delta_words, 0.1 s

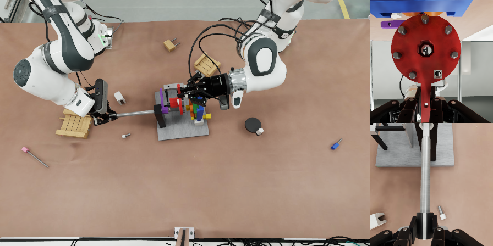R -321 756 313, 33 94 4, 12 0 -99, 26. L -28 626 345, -98 17 -11, 11 -1 -99, 17. Camera 932, -2 94 34, 100 2 0

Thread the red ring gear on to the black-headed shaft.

R right 0 close 26 L right 1 down 10 away 2 close 17
